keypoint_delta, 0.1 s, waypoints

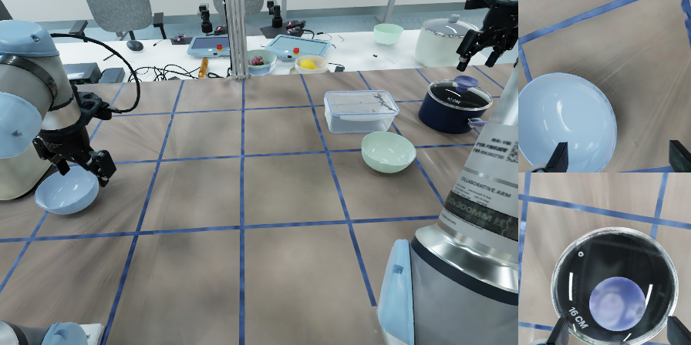R 586 362 722, 0 100 -1, 97 0 22, 87. L -400 437 402, -22 97 4, 95 22 -20, 87. Camera 535, -2 73 69, 100 3 0

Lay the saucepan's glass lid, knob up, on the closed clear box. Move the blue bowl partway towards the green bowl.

R500504500506500502494500498 L497506500464491508540509492
